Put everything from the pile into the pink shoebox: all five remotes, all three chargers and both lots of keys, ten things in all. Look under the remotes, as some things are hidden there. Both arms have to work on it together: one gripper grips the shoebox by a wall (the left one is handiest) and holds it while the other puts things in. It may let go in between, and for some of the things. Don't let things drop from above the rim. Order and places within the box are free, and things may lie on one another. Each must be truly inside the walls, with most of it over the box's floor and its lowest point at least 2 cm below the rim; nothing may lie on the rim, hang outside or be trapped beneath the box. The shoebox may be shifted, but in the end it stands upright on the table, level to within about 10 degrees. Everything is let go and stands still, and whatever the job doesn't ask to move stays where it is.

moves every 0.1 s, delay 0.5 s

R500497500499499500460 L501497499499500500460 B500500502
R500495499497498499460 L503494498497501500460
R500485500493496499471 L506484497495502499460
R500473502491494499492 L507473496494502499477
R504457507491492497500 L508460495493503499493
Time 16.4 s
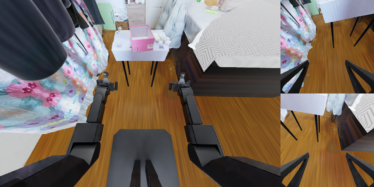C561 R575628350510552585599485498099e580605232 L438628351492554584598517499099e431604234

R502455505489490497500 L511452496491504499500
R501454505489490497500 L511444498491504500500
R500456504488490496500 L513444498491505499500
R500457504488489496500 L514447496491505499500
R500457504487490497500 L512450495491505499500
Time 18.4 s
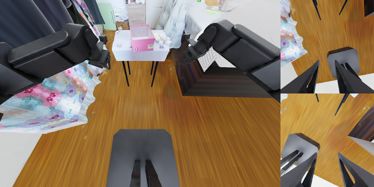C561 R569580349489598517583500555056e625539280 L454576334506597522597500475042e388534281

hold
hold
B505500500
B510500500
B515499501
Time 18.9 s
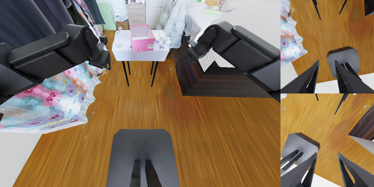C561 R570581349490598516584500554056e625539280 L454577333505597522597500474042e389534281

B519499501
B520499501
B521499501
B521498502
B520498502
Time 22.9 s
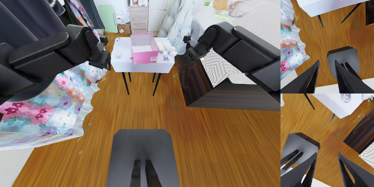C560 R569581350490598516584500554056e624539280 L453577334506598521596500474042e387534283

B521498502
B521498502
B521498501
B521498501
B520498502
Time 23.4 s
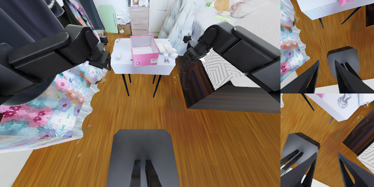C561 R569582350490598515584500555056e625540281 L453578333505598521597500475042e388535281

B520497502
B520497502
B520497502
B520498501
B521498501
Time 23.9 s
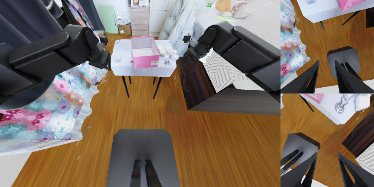C561 R573584351490598516584500554056e628542282 L457579335506598521597500474042e391536284

B521498502
B521498502
B521498502
B520498502
B520498502
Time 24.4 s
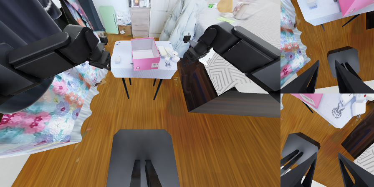C561 R571583348490598516585500553056e625541279 L454579334506598521596500473042e388536283

B520498502
B520498501
B520497501
B521497502
B521497502
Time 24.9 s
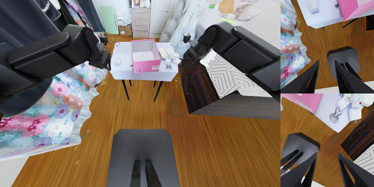C560 R569584351490598516584500554056e624542282 L453579335506598521597500474042e387536283

B521498502
B521498502
B520498501
B520498501
B520498502
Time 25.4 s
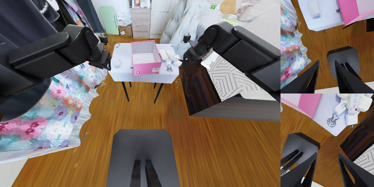C560 R569583349490598516584500554056e624541280 L453579333506598521597500474042e387536282

B520498502
B520498502
B521498502
B521498502
B521498501
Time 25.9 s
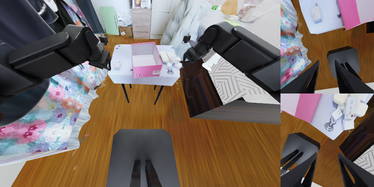C561 R569582350490598515584500555056e624540282 L452578334505598521597500475042e387535282

B521498501
B520498502
B520498502
B520498502
B520498502
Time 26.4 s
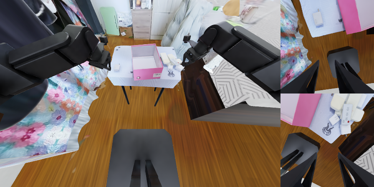C561 R569582348490598516584500554056e623540279 L452578332506598521597500474042e387535281

B521498502
B521498501
B521498501
B520498502
B520498502
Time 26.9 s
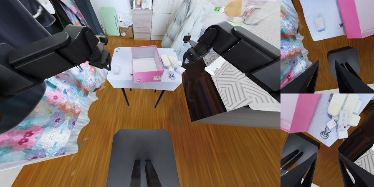C560 R571581350490598516584500554056e626540280 L455577334506598521597500474042e389534283

B520498502
B520498502
B521498502
B521498501
B521498501
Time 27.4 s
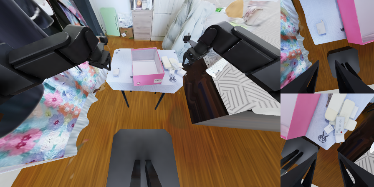C561 R572583351490598515584500555056e627541282 L456579335505598521597500475042e391536283

B521498501
B520498502
B520498502
B520498502
B520498502
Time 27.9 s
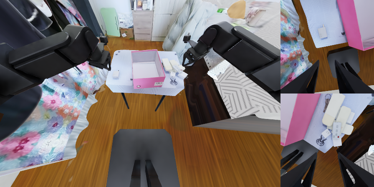C560 R576584348490598516584500554056e631542278 L460579332506598521596500474042e394536281

B520498502
B521498502
B521499502
B521499502
B521499501
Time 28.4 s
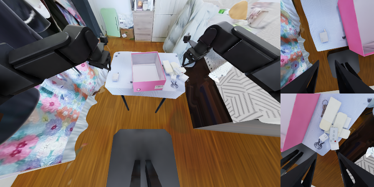C560 R571584349490598516585500553056e626542280 L455580335506598521596500473042e389537284

B520499501
B520499501
B520499502
B520499502
B521499502
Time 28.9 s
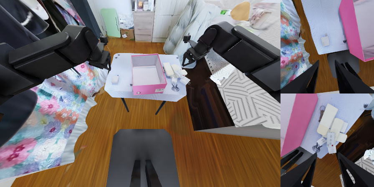C560 R572579349490598516584500554056e627537279 L456574334506598521596500474042e390532282

B521499502
B521499502
B521499502
B520499501
B520500501
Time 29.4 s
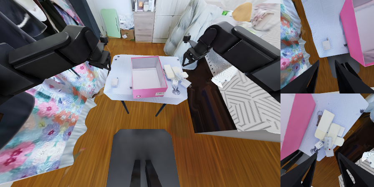C560 R568581348490598515584500554056e623539279 L452577332506598521597500474042e386534280

B520500501
B520500502
B521500502
B521500502
B521500502
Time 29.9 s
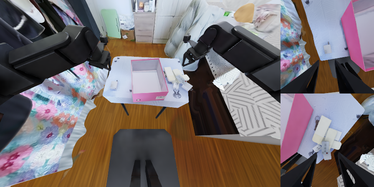C561 R570582349490598516584500554056e624540279 L453578334506598521596500473042e387535283

B516500501
B511501500
B506501500
hold
hold
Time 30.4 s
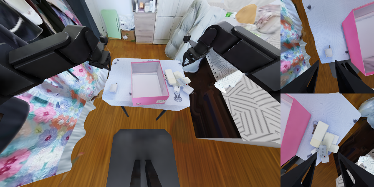C561 R569584349490598515584500555056e625542281 L453580333505598521597500475042e388537280

hold
hold
L500507497499499501524
L501513493497498501524
L503526486493497502513
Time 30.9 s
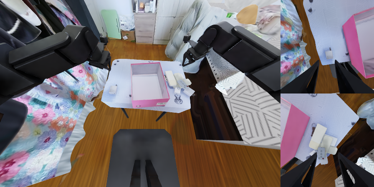C560 R571581349490598516585500553056e625539279 L455577334506598521596500473042e388534283

L505534482490495502500e508500509
L506527486492497501500e507493510
L502521490494498503500
L503519493494496502500
L505527489492496502500
L503521491494497501500e508498508
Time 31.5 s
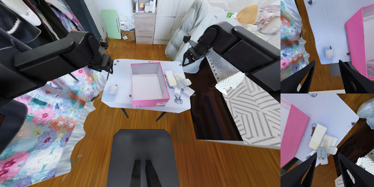C560 R571581349490598516585500553056e625539279 L454583331504599515598499479064e389535284

L501519494497499501500e504494506
L497512503
L499511503500499501500
L500513500
L501514499e504496505
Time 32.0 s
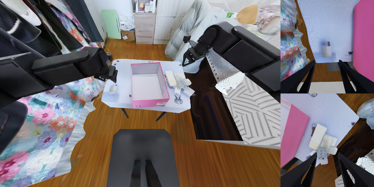C560 R571581349490598516585500553056e625539279 L456595324501600502599499485064e393536287

L501513497e504493506
L498506503
L500503506
L501506503
L502506501
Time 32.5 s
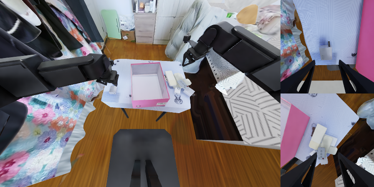C560 R571581349490598516585500553056e625539279 L456602323501600501599499487064e394536288

L502505500
L501504499e503497503
L501503500e503497503
hold
L501497506
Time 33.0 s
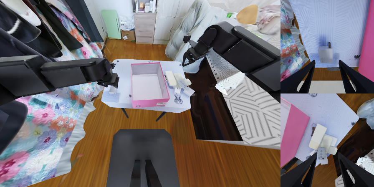C560 R571581349490598516585500553056e625539279 L456605323500600501599500487064e394535289

L501498503
L501498502
hold
hold
hold
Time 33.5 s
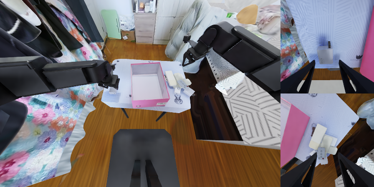C560 R571581349490598516585500553056e625539279 L456607322499600500599501486064e395535290

hold
L499503500499499500500
L498506501
L497506501
L498508499
L498510498499499500500
L498510497
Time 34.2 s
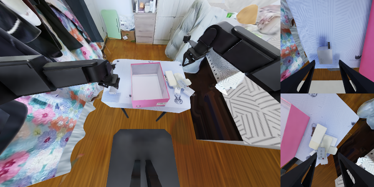C560 R571581349490598516585500553056e625539279 L456606323499600500599501486064e395535290

L499511495
L500511496
L500511495
L500511496
L500511496
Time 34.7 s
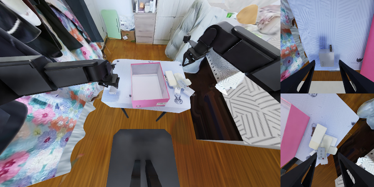C560 R571581349490598516585500553056e625539279 L455608324499600501599501488064e395535290

L499511496
L499511496
L499511497
L500510496
L500507496
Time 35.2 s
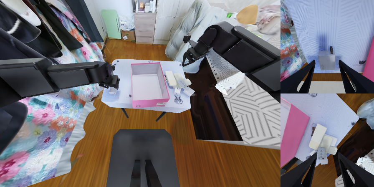C560 R571581349490598516585500553056e625539279 L455611324499600501599501488064e396537290

L500505496
L500505496
L500505496
L500504497
hold
